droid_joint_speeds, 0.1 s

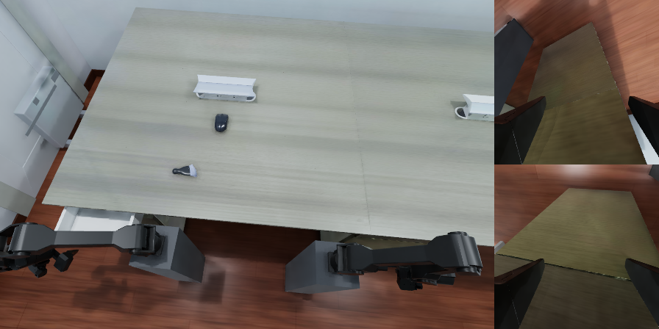R joints -92 122 32 13 -24 88, 63 -580 -122, 40 -21 -89, 0 97 -23, 86. L joints 102 155 102 -54 24 -46, -8 702 -146, 45 -19 -87, 46 88 5, 86. Camera -140 -9 925, 46 3 -89, 9 -100 1

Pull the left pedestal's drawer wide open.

[0.00, 0.00, 0.00, 0.00, 0.00, 0.00, 0.00, 0.36, 0.10, 0.19, -0.09, -0.05, 0.09, 0.01]
